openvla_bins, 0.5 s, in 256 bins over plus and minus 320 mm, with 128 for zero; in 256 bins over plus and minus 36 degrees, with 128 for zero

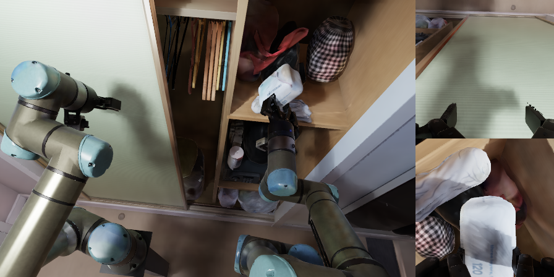R 234 -132 838, 11 -84 53, -83 -37 -41, 56. L -329 -100 804, 3 4 100, -100 -8 3, 88. Camera 1578, 2 -51 -86

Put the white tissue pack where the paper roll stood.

117 126 128 126 159 108 46 128 128 128 128 128 128 255
